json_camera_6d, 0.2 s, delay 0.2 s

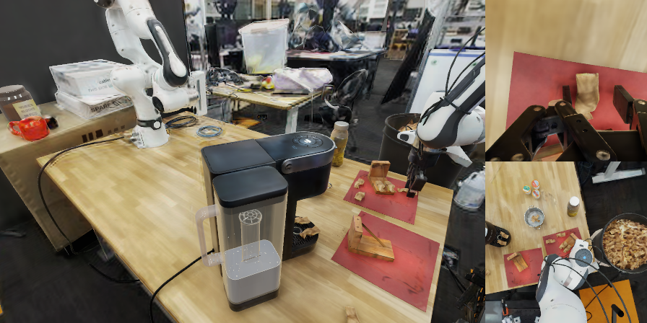R 587 102 844, 1 88 48, -42 44 -79, 48. Camera 542, -2 -87 -50
{"arm": {"position": [0.587, 0.102, 0.844], "rotation": [0.909, 0.190, -0.372, -0.417, 0.444, -0.793], "gripper": 0.048}}

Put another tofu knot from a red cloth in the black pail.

{"arm": {"position": [0.588, 0.100, 0.848], "rotation": [0.902, 0.191, -0.386, -0.430, 0.453, -0.781], "gripper": 0.044}}
